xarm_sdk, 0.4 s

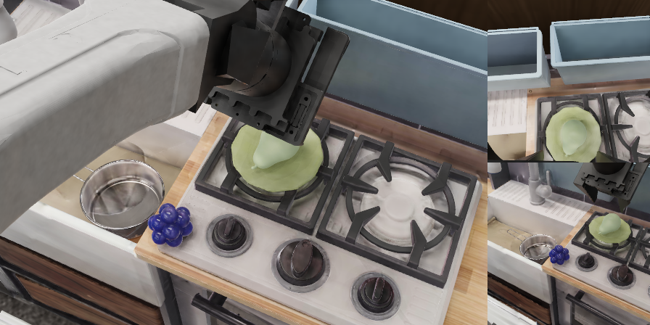R 359 -23 109, 61 -5 -79, -8 -100 0, 62. Camera 13 -162 606, 49 23 -84, 42 -91 0
arm.set_servo_cartesian([359.0, -23.0, 109.0, -179.8, -37.5, -4.9])
arm.set_gripper_position(717)

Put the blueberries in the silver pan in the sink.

arm.set_servo_cartesian([291.6, 5.4, 90.1, -180.3, -28.3, -2.2])
arm.set_gripper_position(716)
